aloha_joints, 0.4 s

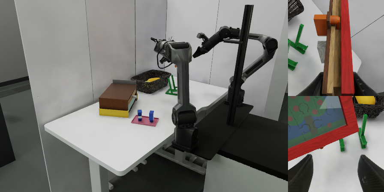R joints 27 51 -53 -12 52 22, 243 -232 300, 69 17 -71, 17 -98 -7, 50. L joints -36 101 -85 -61 43 36, 316 -96 295, 15 -89 -44, -63 -43 65, 26. Camera -441 1112 636, 59 -71 -38, -77 -64 1
[-0.635, 1.756, -1.478, -1.056, 0.755, 0.631, 0.26, 0.469, 0.882, -0.919, -0.209, 0.915, 0.391, 0.50]

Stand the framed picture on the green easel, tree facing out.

[-0.676, 1.936, -1.635, -0.962, 0.724, 0.801, 0.00, 0.483, 0.890, -0.897, -0.265, 0.892, 0.369, 0.50]
